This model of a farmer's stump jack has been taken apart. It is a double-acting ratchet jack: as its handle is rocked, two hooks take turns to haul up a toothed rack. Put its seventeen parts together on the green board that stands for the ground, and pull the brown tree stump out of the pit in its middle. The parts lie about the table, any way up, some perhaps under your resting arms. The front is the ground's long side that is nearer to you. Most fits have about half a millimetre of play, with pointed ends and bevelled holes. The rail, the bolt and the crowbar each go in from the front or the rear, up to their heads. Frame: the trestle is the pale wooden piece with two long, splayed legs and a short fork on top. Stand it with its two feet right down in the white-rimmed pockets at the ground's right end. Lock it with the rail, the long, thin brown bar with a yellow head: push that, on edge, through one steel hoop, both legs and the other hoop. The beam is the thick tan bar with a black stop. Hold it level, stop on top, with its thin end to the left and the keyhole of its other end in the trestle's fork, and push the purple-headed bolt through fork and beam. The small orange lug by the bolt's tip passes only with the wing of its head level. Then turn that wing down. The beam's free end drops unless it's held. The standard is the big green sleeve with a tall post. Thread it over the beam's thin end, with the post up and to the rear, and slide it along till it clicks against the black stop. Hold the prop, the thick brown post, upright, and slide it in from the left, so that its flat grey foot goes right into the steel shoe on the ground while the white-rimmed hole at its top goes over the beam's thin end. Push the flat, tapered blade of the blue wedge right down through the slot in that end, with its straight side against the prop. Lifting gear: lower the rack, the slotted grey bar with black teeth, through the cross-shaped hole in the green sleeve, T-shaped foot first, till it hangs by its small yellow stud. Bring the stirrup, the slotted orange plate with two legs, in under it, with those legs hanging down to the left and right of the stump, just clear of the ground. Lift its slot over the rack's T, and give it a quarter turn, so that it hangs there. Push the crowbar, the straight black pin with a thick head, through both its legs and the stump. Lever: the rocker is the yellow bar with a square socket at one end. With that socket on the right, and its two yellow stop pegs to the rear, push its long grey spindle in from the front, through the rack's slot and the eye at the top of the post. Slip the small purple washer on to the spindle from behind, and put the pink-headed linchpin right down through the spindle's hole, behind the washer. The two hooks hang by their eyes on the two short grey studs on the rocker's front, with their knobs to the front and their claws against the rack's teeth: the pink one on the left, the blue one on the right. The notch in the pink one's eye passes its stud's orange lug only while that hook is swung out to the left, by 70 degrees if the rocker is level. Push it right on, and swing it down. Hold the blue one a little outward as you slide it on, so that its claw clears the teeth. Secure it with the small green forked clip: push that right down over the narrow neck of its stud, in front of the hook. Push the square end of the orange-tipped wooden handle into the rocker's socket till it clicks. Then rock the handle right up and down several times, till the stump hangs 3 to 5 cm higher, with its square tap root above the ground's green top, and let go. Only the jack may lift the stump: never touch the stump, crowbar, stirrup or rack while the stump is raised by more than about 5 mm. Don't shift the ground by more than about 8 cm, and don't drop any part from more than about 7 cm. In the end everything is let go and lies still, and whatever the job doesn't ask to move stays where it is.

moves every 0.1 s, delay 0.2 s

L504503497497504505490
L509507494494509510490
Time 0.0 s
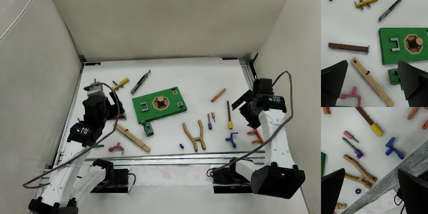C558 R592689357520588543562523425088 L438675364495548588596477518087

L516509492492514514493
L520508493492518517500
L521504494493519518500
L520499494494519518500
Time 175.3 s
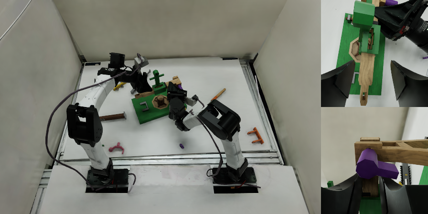C558 R513695411517498599503600502024 L480684400582551527546471416062

R503500500 L453515487470468508500
R502500500 L453516486470468508500
R502500500 L454515485470468508500
L454515485471468507500
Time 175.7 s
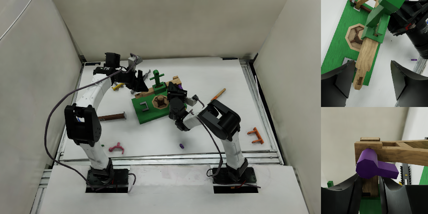C558 R513695411517498598502600502024 L473686398576557530560454434062

L454515485471468507500
L454515484471468507500
L454515483471468507500
L455515482471468507500
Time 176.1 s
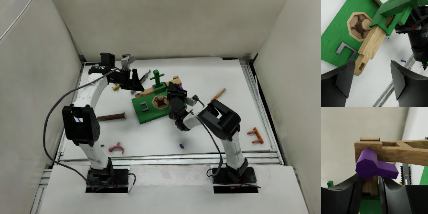C558 R513695411517498598502600502024 L466687396571562532570442457062

L455516482471469507500
L455516481471469508500
L455516481471468508500
L456518480470468507500
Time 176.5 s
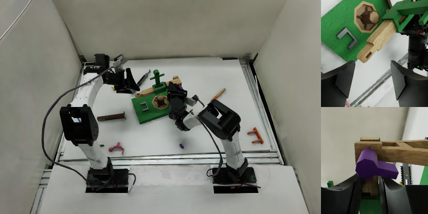C558 R513695411517498598502600502024 L460688395566567533574435483062

L456520479470468507500
L456521479470468507500
L456521479470468507500
L456523478469468507500
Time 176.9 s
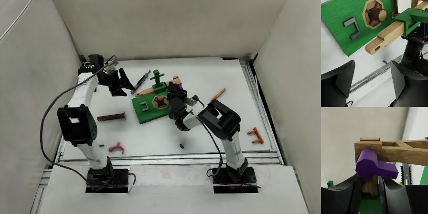C558 R513695411517498598502600502024 L454689393560572534574433511062

L457524478469468507500
L457525478469468507500
L457527477469469507500
L457529477468469506500
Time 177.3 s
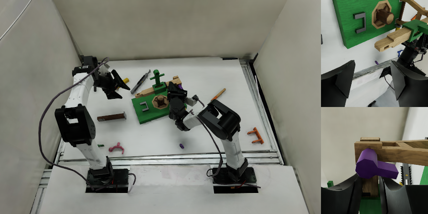C558 R513695411517498598502600502024 L447690391555577533567436537062

L457530476468469506500
L458531475467468506500
L459531474468468507500
L459533473468469507500
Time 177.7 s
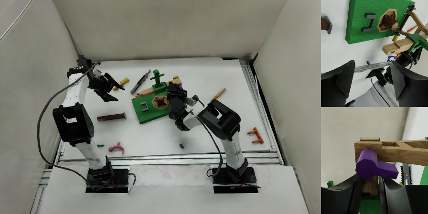C558 R513695411517498598502600502024 L441692390550581531555443561062

L459535472467469506500
L458539470466469506500
L459541468466468505500
L460543466466469506500
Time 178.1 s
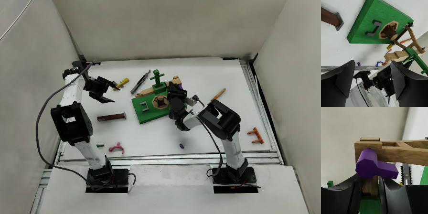C558 R513695411517498598502600502024 L434695390545584529538452579062

L461545464466469505500
L461550465466469505500
L461553465466469505500
L463555466469471506500
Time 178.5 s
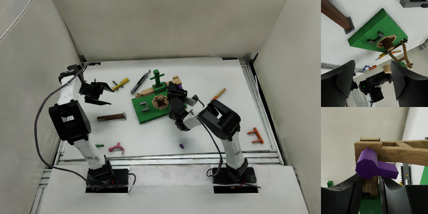C558 R513695411517498598502600502024 L427701389541588525517466592062

L466554468472475506500
L469550469475479507500
L474542470478484507500
L480538468479488507500
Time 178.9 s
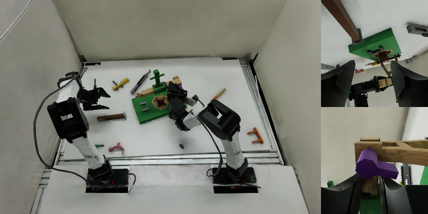C558 R513695411517498598502600502024 L422711388538590520498479598062

L486534465480491506500
L489534463480492505500
L490534462479493505500
L491532463480494505500
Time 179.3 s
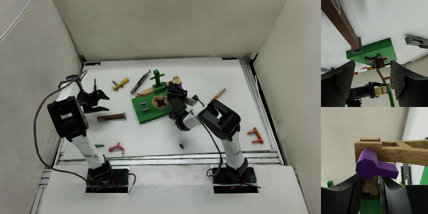C558 R513695411518498598502600502024 L421715388537591520493482598062

L491531464480494506500
L492530463480495506500
L492530462480495506500
L491528463480495506500
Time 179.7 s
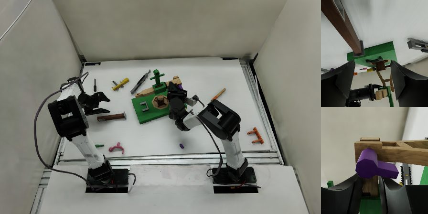C558 R513695411518498598502600502024 L421718387537591519491484598062

L491526463481495506500
L490523464481495506500
L490522464481495506500
L490521464481495506500
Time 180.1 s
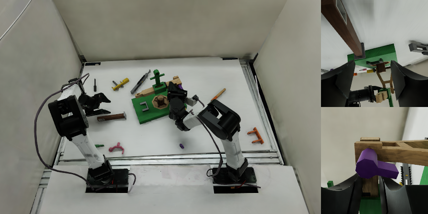C558 R513695411518498598502600502024 L421720387537591518491484598062

L490521464481496506500
L490519467483496506500
L491514473486498505500
L491509481490498505500
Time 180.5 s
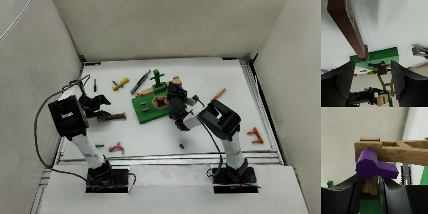C558 R513695411518498598502600502024 L421723383536592512489491599062

L492505488494499504500
L494503493496499503500
L497501497
hold
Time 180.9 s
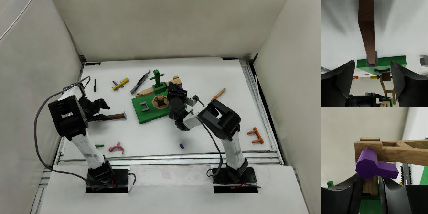C558 R513695411518498598502600502024 L420725379533594505488499599062

hold
L500499503
L500499503
L500499503
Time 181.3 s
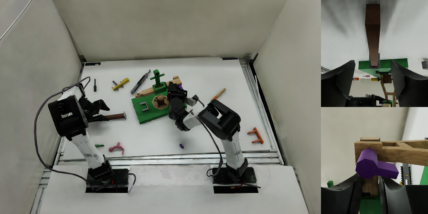C558 R513695411518498598502600502024 L419726378532595503488501599062

L500499503
L500498503
L500498503
L500498503
L500498503
L502506505503500500477
L504512507503500500477
L506517507503499500483
L509520505
L509517502501499500500
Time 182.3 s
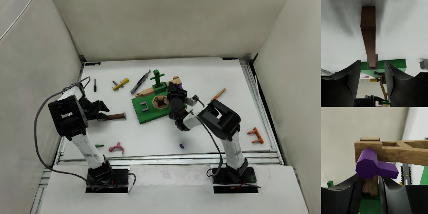C558 R513695411518498598502600502024 L419727380531595506487498599039

L509513502
L510511500501501499500
L510511498
L511511497
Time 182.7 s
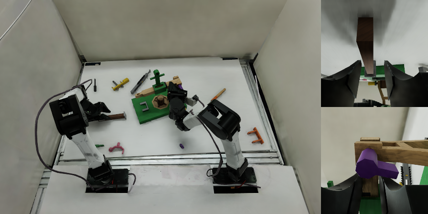C558 R513695411518498598502600502024 L419731380531595506486498599039

L512512495498502498500
L511510496
L509508497
L508505497
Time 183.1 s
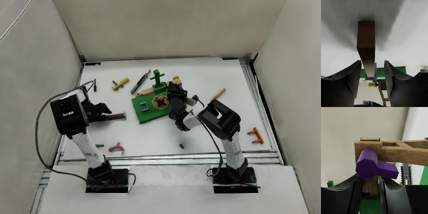C558 R513695411518498598502600502024 L421733380531595505486499599039

L507503498
L507503498
L507503498
L507502497
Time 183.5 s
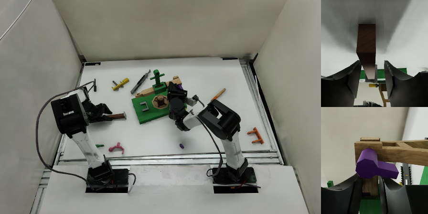C558 R513695411518498598502600502024 L421734380531595505486499599039

L505502498
L502501499
hold
hold
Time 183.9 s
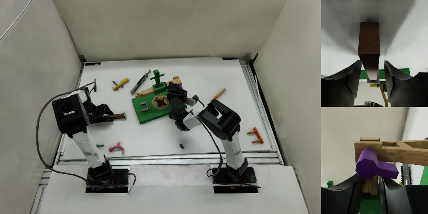C558 R513695411518498598502600502024 L423735379532594504487500599039

hold
hold
R499499500499500503490 L499499500500500500461
R498498499498500506490 L500500500500500500461
R498498499498500506490 L500500500500500500475
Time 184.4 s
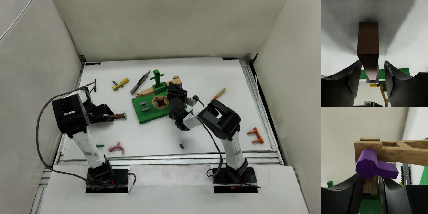C558 R513695411518498598502600502024 L423735379532594504487500599025

R498499499498500505490 L500500500500500500485
R499499500498500503490 L501499497499500499485
L502499493497500499485
L500490493497501500490
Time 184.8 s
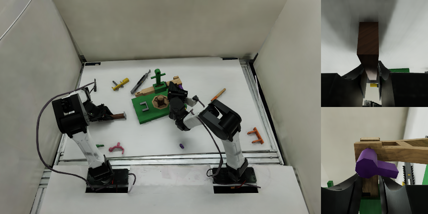C558 R514695411518499598496600502024 L423735379532594504487500599016

L499482493498502501490
L498471497501506505490
L496460504506510510490
L495457510512516515490
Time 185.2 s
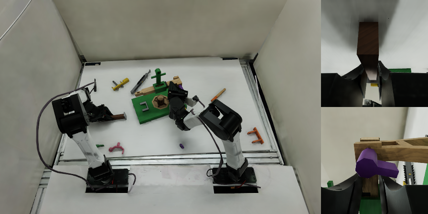C558 R514695411518500598496600500024 L423734377534594501487504599016

L497459511514520518490
L498467507513522520490
L497473505512522521490
L495475506513521521490
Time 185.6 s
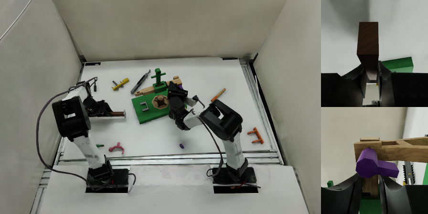C558 R514695411518501598496600500024 L424725380523597507502492600016

L494474508514521522490
L494474508515521522490
L494476509515521523490
L495477508515521523490
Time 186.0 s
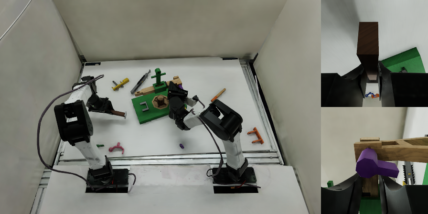C558 R514695411518501598496600500024 L426719380509599513523485596016

L494476510515520523490
L494475511516520523490
L493474513517519524490
L494473514518518524490
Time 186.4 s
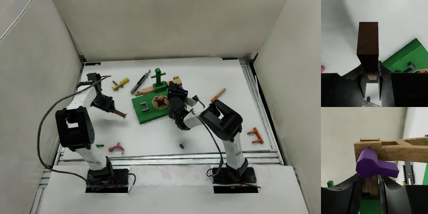C558 R514695411518501598496600500024 L427715381497597523544480588016

L494472515518518525490
L495470516519517525490
L495469517520516525490
L495468518521515525490
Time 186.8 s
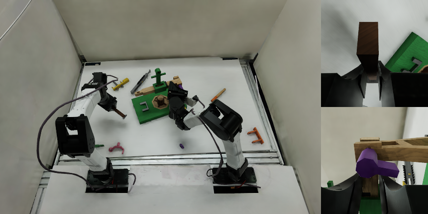C558 R514695411518501598496600500024 L429710382486592537562479575016

L496466519522514525490
L497464520524513525490
L498462521525512525490
L499461522526510525490
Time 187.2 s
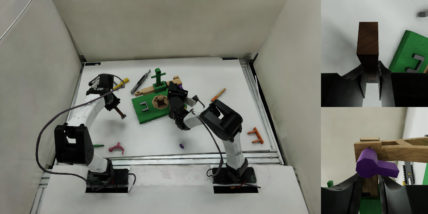C558 R514695411518501598496600500024 L432706383478583552578482561016

L501458523527509524490
L504457523529507524490
L506455523530505523490
L510454523533502521490
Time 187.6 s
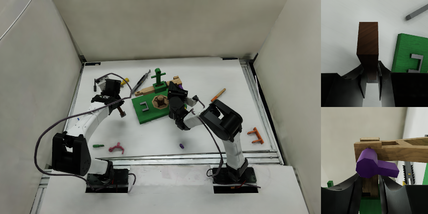C558 R514695411518501598496600500024 L435701386473568568588489546016

L513452523536499519490
L519463519532498515490
L524473515528498512490
L527481512524498509490
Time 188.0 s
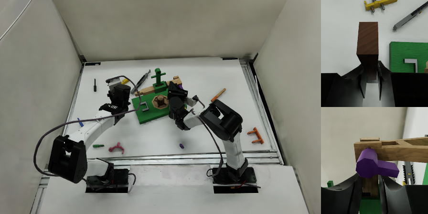C558 R514695411518501598496600500024 L442698389471547583594497535016

L524495511518497507490
L519503509514496505490
L513502509512495503490
L506494508511494501490
